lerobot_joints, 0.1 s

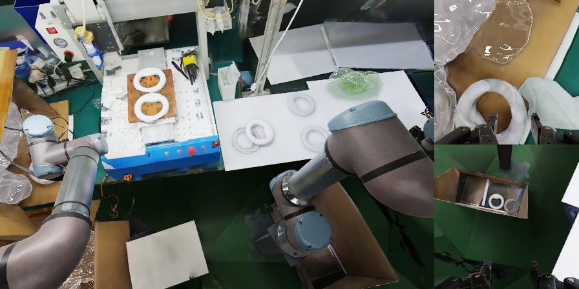R joints -12 -83 106 -113 -90 -11, 29 -835 175, 0 -1 -100, 100 1 0, 52. L joints 79 -54 83 -132 -68 167, 771 386 103, 26 33 -91, 13 -94 -30, 46. Camera 93 -1 1033, 36 -22 -91, -51 -86 0
{"right_j1.pos": -11.5, "right_j2.pos": -82.9, "right_j3.pos": 105.9, "right_j4.pos": -112.9, "right_j5.pos": -90.0, "right_j6.pos": -11.5, "right_grip.pos": 59, "left_j1.pos": 78.6, "left_j2.pos": -54.2, "left_j3.pos": 83.5, "left_j4.pos": -131.7, "left_j5.pos": -68.2, "left_j6.pos": 166.8, "left_grip.pos": 53}

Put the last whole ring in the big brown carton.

{"right_j1.pos": -11.5, "right_j2.pos": -82.9, "right_j3.pos": 105.9, "right_j4.pos": -112.9, "right_j5.pos": -90.0, "right_j6.pos": -11.5, "right_grip.pos": 59, "left_j1.pos": 75.9, "left_j2.pos": -56.8, "left_j3.pos": 84.3, "left_j4.pos": -131.2, "left_j5.pos": -68.9, "left_j6.pos": 165.0, "left_grip.pos": 53}
